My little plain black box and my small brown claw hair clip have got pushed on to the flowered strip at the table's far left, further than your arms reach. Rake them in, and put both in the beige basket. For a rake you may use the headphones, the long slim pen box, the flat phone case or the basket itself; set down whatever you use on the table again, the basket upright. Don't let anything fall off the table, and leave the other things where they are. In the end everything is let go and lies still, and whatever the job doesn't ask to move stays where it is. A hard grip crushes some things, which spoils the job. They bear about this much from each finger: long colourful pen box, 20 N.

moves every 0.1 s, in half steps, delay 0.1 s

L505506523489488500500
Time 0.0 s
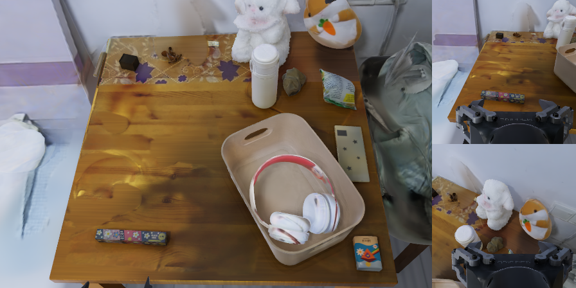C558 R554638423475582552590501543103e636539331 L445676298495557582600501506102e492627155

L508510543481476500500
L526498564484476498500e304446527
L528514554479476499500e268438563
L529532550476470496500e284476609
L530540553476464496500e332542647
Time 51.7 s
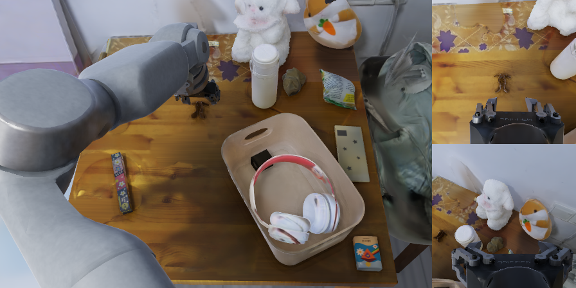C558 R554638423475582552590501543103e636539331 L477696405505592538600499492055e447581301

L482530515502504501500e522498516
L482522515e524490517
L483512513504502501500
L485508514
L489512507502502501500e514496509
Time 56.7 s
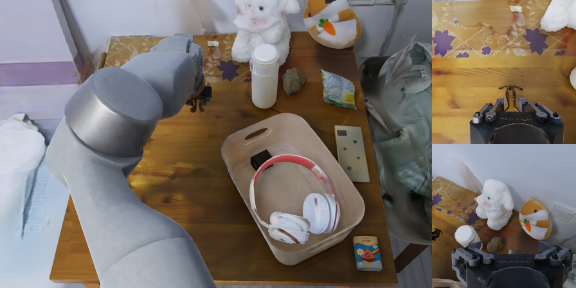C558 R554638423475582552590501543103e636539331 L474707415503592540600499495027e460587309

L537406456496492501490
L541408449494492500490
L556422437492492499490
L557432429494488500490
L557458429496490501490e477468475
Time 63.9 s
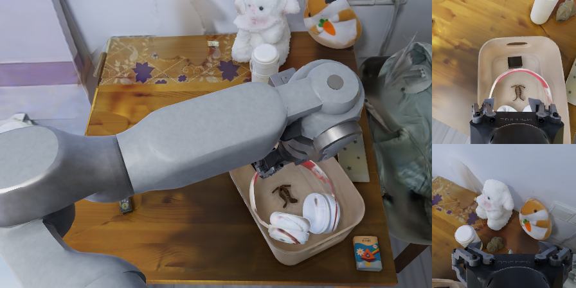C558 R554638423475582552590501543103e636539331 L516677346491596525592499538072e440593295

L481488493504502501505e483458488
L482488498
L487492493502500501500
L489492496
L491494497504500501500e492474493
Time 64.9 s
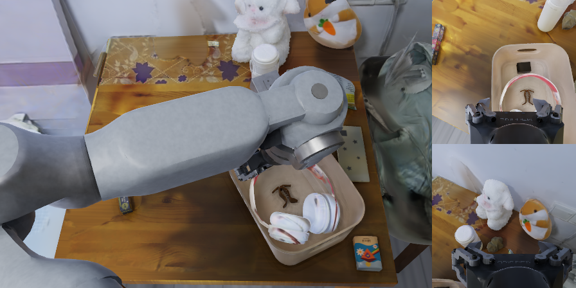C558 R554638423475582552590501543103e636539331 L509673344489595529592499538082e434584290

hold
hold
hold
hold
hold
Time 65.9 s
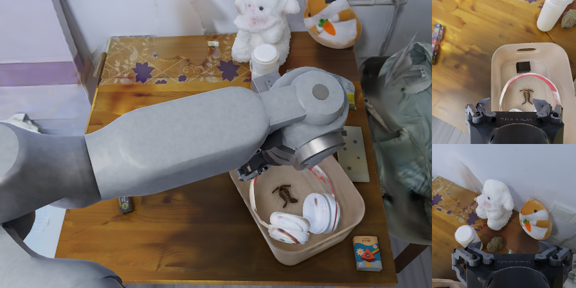C558 R554638423475582552590501543103e636539331 L510673344489595529593499538082e435584290

hold
hold
hold
hold
hold
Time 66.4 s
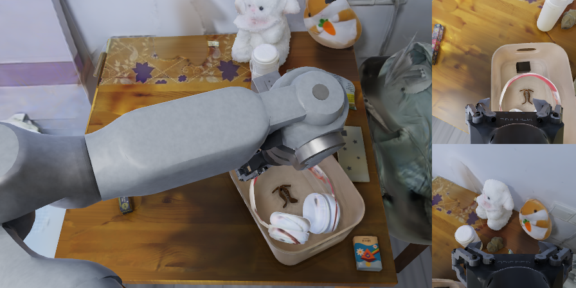C558 R554638423475582552590501543103e636539331 L510673344489595529593499538082e435584290

done
